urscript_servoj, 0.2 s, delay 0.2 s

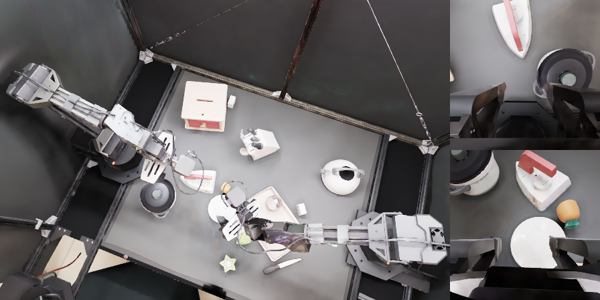R joints 17 19 13 -44 28 83, -80 54 91, 17 65 -75, 85 -48 -23, 56. L joints -6 -32 41 1 74 -7, -18 271 170, 0 -13 -99, -100 2 0, 47. Camera -175 27 1064, 29 10 -95, 34 -94 1
servoj([0.2897, 0.3317, 0.2301, -0.7653, 0.4879, 1.4472]) # right
rq_move(2) # right
servoj([-0.1126, -0.5567, 0.7219, 0.0192, 1.2909, -0.1259]) # left
rq_move(41) # left

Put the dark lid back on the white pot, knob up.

rq_move(1) # right
servoj([-0.1127, -0.5581, 0.7133, 0.0186, 1.2911, -0.1303]) # left
rq_move(37) # left
